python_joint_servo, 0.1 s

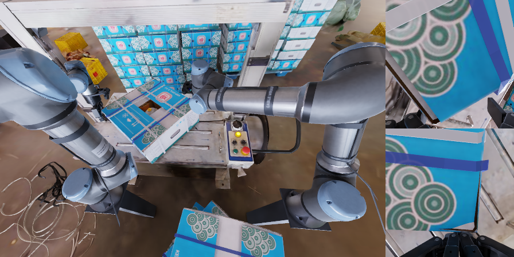R joints -31 -119 -85 -62 85 1, 491 29 136, 12 2 -99, 83 -55 9, 0. L joints -57 -94 -115 -70 97 97, 416 626 135, -20 2 -98, -89 -43 17, 88. Camera -115 3 757, 59 7 -80, 7 -100 -4
right.servo_j([-0.542, -2.070, -1.480, -1.078, 1.476, 0.021])
right.gripper.move(0.000)
left.servo_j([-0.992, -1.637, -2.004, -1.223, 1.701, 1.689])
left.gripper.move(0.088)

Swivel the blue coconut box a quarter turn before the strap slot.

right.servo_j([-0.552, -2.073, -1.472, -1.067, 1.476, -0.004])
left.servo_j([-0.984, -1.617, -2.022, -1.230, 1.699, 1.681])
